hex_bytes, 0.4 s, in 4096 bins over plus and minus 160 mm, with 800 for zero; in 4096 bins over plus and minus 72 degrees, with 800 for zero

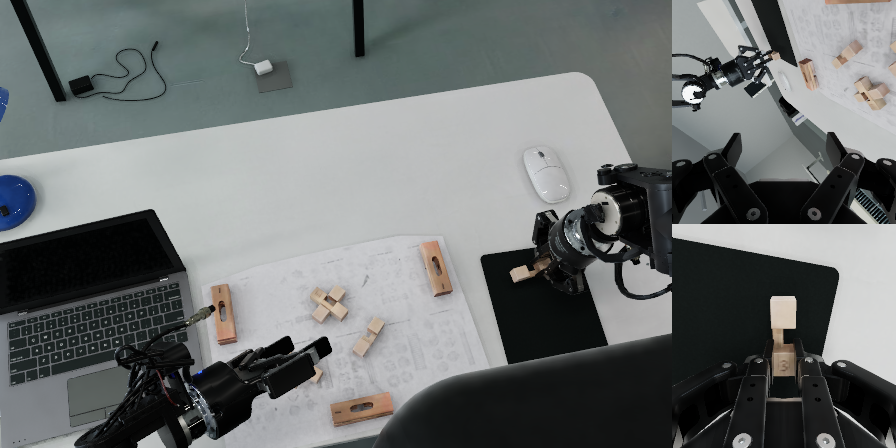R 329 917 379, -9 99 9, -29 -11 95, 19. L -33 768 213, 74 35 58, -57 79 25, 87. Camera 964, 0 90 44, 100 0 0

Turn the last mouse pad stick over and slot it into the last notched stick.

BDD7C840D7A3ABE8ACF3A82F65F7B89D37294EE005
